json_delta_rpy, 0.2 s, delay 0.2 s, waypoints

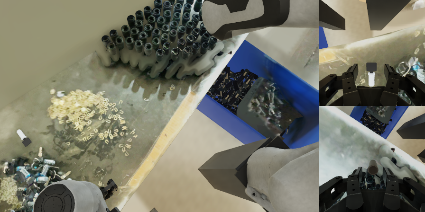R 402 -404 85, 0 0 -100, -71 71 0, 40. L 251 177 35, -8 0 -100, 0 100 0, 50. Camera 210 5 892, 15 -13 -98, -65 -76 0

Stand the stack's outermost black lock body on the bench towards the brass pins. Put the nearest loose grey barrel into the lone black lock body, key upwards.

{"right": {"position": {"x": -2.0, "y": -0.3, "z": -13.0}, "rotation": {"roll": -0.2, "pitch": 0.0, "yaw": -0.2}}, "left": {"position": {"x": -3.0, "y": 0.9, "z": -3.7}, "rotation": {"roll": -0.2, "pitch": -1.0, "yaw": 0.0}}}
